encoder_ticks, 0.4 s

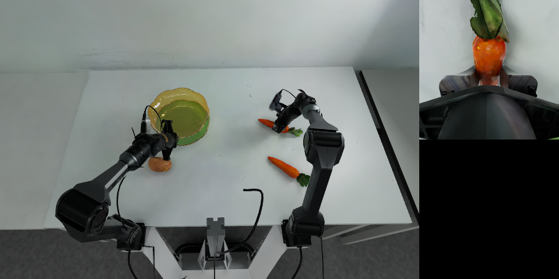R joints -7 127 -90 19 51 -78, 455 -294 20, 14 23 -96, -87 50 -1, 29. L joints -25 82 -50 0 27 -107, 326 141 148, 53 -24 -82, -82 9 -56, 6. Camera -138 2 988, 48 1 -88, -2 -100 -2
1970,3490,1029,2265,2633,1161,29,1762,2979,1474,2050,2359,830,6

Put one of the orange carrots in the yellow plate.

1963,3425,988,2238,2712,1233,0,1570,3151,1355,2042,2309,830,0
